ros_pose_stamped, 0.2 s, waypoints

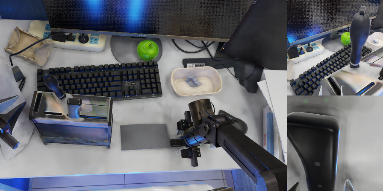R 211 -240 16, 8 18 -98, -100 -3 -9, 48. L 256 210 269, 73 -63 -25, -65 -76 1, 21. Camera -5 4 870, 41 -14 -90, -7 -99 12
right_pose: {position: {x: 0.2114, y: -0.2396, z: 0.0165}, orientation: {x: -0.716, y: 0.692, z: 0.032, w: 0.091}}
right_gripper: {position: 0.0477}
left_pose: {position: {x: 0.2564, y: 0.2096, z: 0.2692}, orientation: {x: 0.743, y: -0.271, z: 0.572, w: 0.217}}
left_gripper: {position: 0.0212}

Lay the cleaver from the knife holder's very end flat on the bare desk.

right_pose: {position: {x: 0.2060, y: -0.2369, z: 0.0152}, orientation: {x: -0.717, y: 0.690, z: 0.045, w: 0.088}}
right_gripper: {position: 0.0484}
left_pose: {position: {x: 0.2565, y: 0.2096, z: 0.2692}, orientation: {x: 0.743, y: -0.272, z: 0.572, w: 0.217}}
left_gripper: {position: 0.0206}
